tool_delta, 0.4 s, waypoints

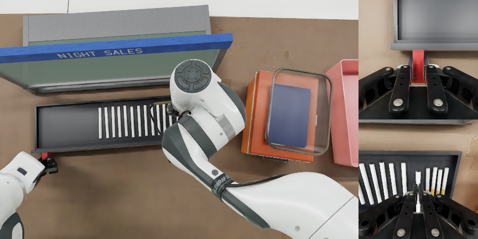R 41 825 144, 2 100 -3, 100 -2 9, 7. L -383 833 3, -3 94 34, 100 0 8, 18. Camera 877, 2 99 15, 100 -2 0

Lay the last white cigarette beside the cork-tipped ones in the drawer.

R508491513503503502493 L500500500500500500482
